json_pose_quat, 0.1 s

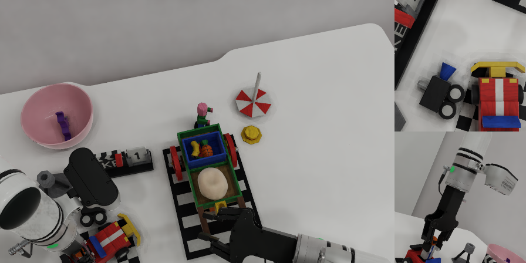R 267 8 155, 53 84 -11, 78 -43 45, 28. L 301 226 80, 1 -2 -100, -92 -38 0, 31. Camera 111 68 804, 45 -11 -89, -25 -97 0
{"right": {"position": [0.267, 0.008, 0.155], "rotation": [0.179, -0.551, -0.501, -0.643], "gripper": 0.028}, "left": {"position": [0.301, 0.226, 0.080], "rotation": [0.005, 0.832, -0.555, 0.008], "gripper": 0.031}}

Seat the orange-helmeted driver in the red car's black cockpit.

{"right": {"rotation": [0.179, -0.551, -0.502, -0.643]}, "left": {"position": [0.301, 0.226, 0.074], "rotation": [0.006, 0.832, -0.554, 0.007], "gripper": 0.000}}
